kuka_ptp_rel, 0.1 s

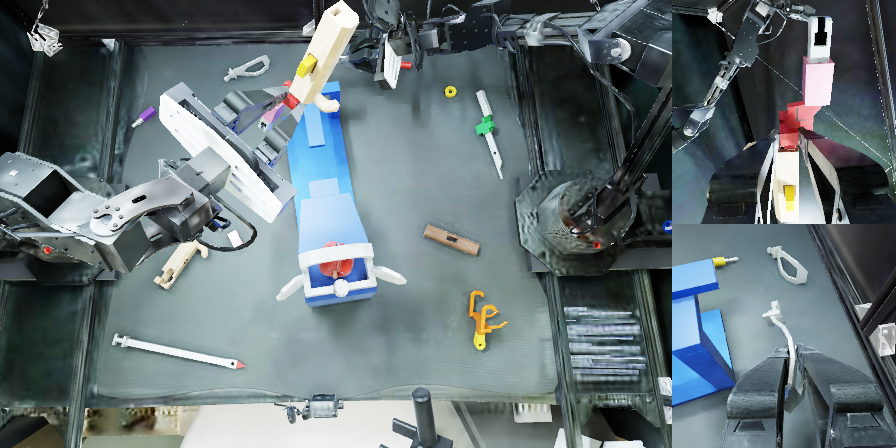R joints -51 20 25 105 36 -131, 315 -48 91, 15 87 -48, 99 -16 2, 4. L joints -21 -3 -1 67 76 112, 41 24 403, 74 -57 -35, 66 73 20, 14. Camera -198 -18 812, 25 -1 -97, -2 -100 1

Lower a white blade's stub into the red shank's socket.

R: PTP_REL {A1 -0.21, A2 -2.29, A3 -0.64, A4 -0.21, A5 0.47, A6 6.06}
R: GRIP(0.0)
L: PTP_REL {A1 0.95, A2 -0.54, A3 0.05, A4 -2.14, A5 0.74, A6 -5.45}
L: GRIP(0.0)
